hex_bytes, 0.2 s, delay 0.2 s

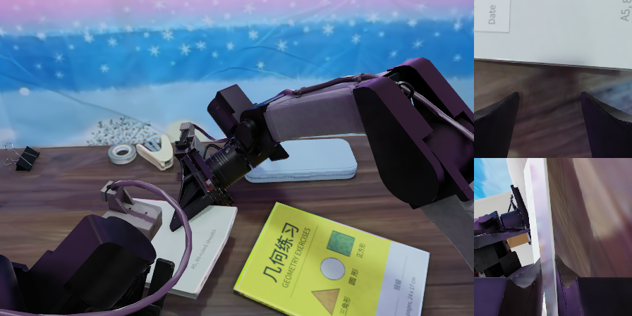R -94 495 410, -81 40 -42, 37 91 16, 9. L -138 503 272, 18 73 66, 95 3 -30, 66. Camera 532, 0 66 75, 100 0 0

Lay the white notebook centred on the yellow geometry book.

7F07D37EE7DC7F0829FFF7F87FB8037F57EB8003C9
